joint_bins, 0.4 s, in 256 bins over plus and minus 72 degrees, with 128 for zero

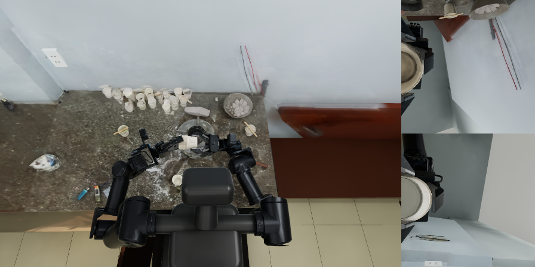R joints -7 -11 21 -99 -28 -7 68, 374 49 241, -6 94 34, 98 0 17, 55. L joints 6 31 5 -116 131 55 12, 379 99 246, 42 -90 8, -18 0 98, 65. Camera -96 18 1245, 46 0 -89, 0 -100 0

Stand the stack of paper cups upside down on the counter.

128 128 128 128 128 128 128 125 128 128 128 128 128 128 128 206
